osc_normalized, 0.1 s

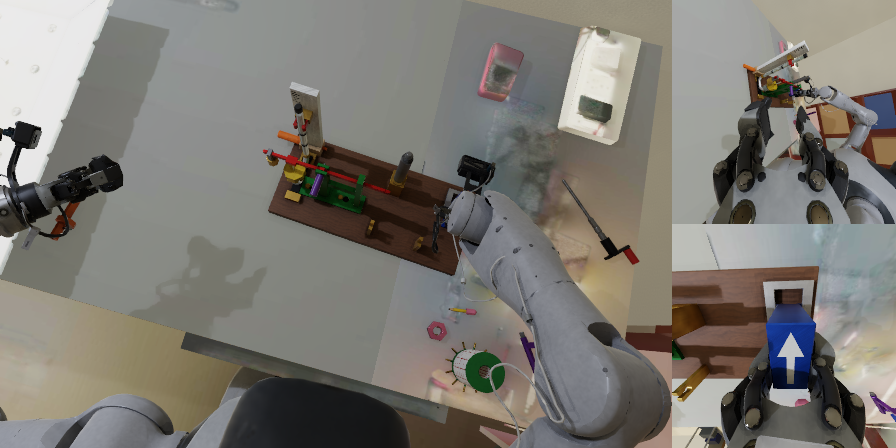R 528 -195 61, 27 -2 -96, -8 -100 0, 35. L 386 432 301, 68 -69 -25, -19 -49 85, 32. Camera 242 4 1031, 21 6 -98, 26 -97 0

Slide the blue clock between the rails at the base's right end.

[0.020, -0.003, -0.003, 0.000, 0.000, 0.000, 1.00, 0.000, 0.000, 0.000, 0.000, 0.000, 0.000, 0.48]
